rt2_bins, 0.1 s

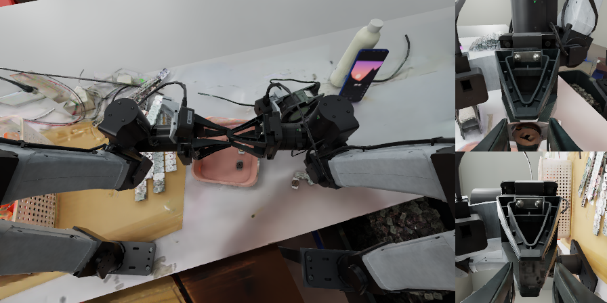R 251 -2 170, -4 100 -1, -2 -1 -100, 30. L 249 19 173, 6 -100 -1, -100 -6 2, 29. Camera 56 -4 554, 39 4 -92, 5 -100 -2

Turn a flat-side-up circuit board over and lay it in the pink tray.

0 127 121 127 116 129 126 176 128 132 126 140 128 127 190
